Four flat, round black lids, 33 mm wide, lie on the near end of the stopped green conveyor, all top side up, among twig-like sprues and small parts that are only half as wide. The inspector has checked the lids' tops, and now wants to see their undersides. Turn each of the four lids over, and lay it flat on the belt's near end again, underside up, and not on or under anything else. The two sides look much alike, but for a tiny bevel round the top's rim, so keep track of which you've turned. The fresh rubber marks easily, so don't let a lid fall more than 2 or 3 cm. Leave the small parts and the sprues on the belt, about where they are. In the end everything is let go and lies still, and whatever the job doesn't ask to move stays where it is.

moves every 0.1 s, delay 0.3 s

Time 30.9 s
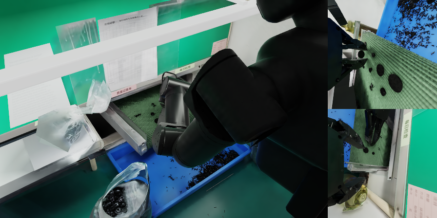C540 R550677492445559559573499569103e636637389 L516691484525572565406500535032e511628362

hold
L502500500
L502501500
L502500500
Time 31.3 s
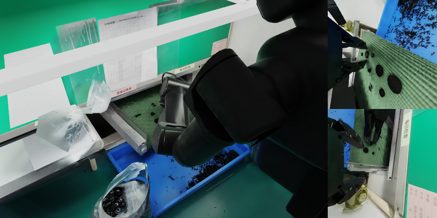C540 R550677492445559559573499569103e636637389 L516691484524572565406500535042e510628362

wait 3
L501494500502503503500
L501489500504506506500
L500488500509513515500
L500491499512518522500
L504494498515524532500e481505476
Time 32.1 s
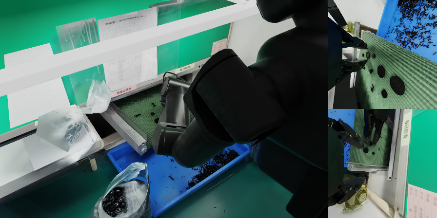C540 R550677492445559559573499569103e636637389 L518688484525571566408496539042e509628361

L505494499518528540500e476501478
L510496498518528543500
L507497498517526545500
L507496500515525547500
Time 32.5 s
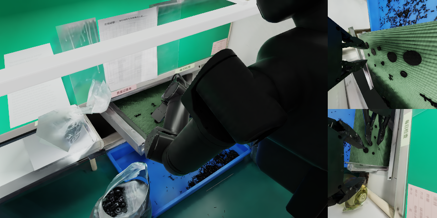C540 R550677492445559559573499569103e636637389 L520683486519564575436450558042e502629355

L507497501514524549500
L508497503512522551500
L507500502510520552500
L508500503508518553500
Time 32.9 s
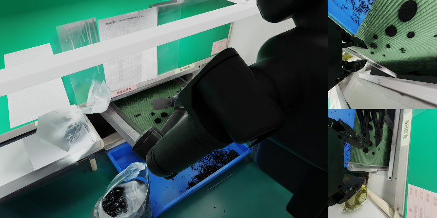C540 R550677492445559559573499569103e636637389 L525681486506551586516415550042e495626354

L509500504507517554500e508496517
L509500505505515553500e512497517
L507505503503511550500
L505507503501508540500
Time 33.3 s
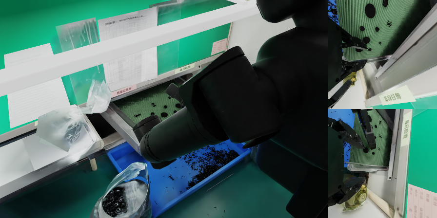C540 R550677492445559559573499569103e636637389 L528680487495540591576443529042e494623359

L502508503500506531500
L498504503501503516500
L498501502501501505500e504503499
L498499502e501503496
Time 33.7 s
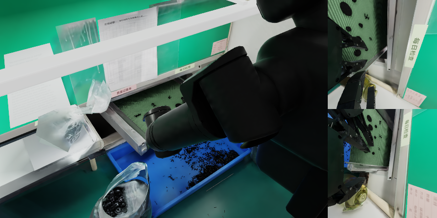C540 R550677492445559559573499569103e636637389 L530684487485532594598495517042e498622364

L498501499
L498501499
L498500500
hold
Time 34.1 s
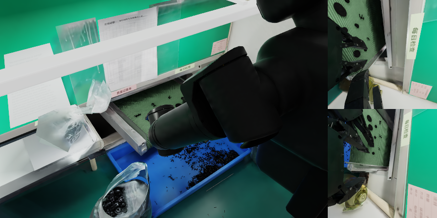C540 R550677492445559559573499569103e636637389 L530684488485530594599499516042e500622365

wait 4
L499506500
L499512499
L502515499
L505514500
L504510500
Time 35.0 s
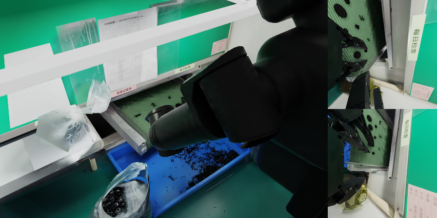C540 R550677492445559559573499569103e636637389 L528686488484530594599500517042e501623365

L504508500
L503504500500500499478
L504503500499500499478
L504502499499500499482e503504495
